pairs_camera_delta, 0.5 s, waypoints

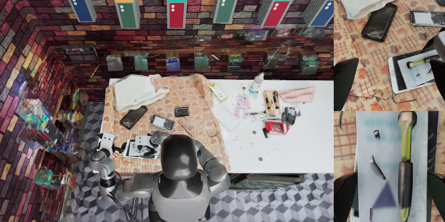R -117 201 1075, -49 45 75, 0 -86 51, 73. L -236 142 949, 28 -37 89, 94 29 -17, 82. Camera 1065, -2 -49 -87

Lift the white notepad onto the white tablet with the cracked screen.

R: position x=-9 y=+1 z=+8 rotation rx=+1.1 ry=-1.3 rz=+0.7 grip=-3 | L: position x=+0 y=+0 z=+0
